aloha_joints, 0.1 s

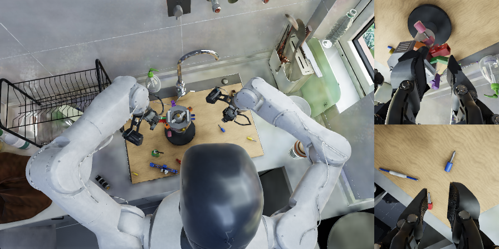R joints 11 -55 -5 -84 13 -4 77, 450 -102 155, -6 29 -96, 79 -58 -22, 25. L joints 110 66 -110 -101 117 8 59, 394 202 267, -4 -15 -99, 48 87 -16, 21. Camera 50 48 1243, 32 1 -95, 1 -100 -1
[1.912, 1.155, -1.924, -1.757, 2.050, 0.147, 1.034, 0.17, 0.190, -0.952, -0.088, -1.469, 0.230, -0.076, 1.350, 0.20]

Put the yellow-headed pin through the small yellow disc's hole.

[1.852, 1.059, -1.807, -1.928, 2.003, 0.016, 0.921, 0.17, 0.207, -0.950, -0.173, -1.505, 0.142, -0.107, 1.443, 0.22]
